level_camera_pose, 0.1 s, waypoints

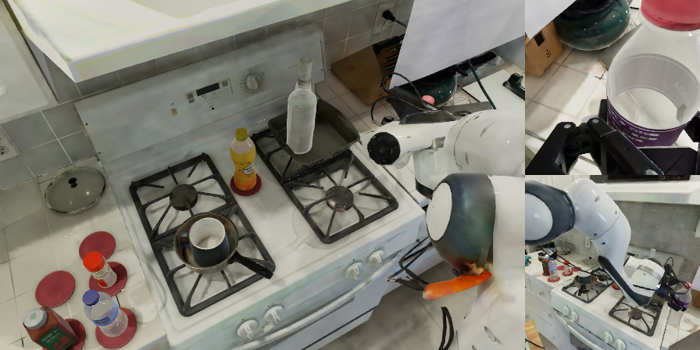R 412 791 769, 50 54 68, 79 5 -61, 64. Camera 959, 0 79 61, 100 0 0
R603698442550554568579505439064

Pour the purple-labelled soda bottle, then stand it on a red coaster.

R587689432543555572581511442024
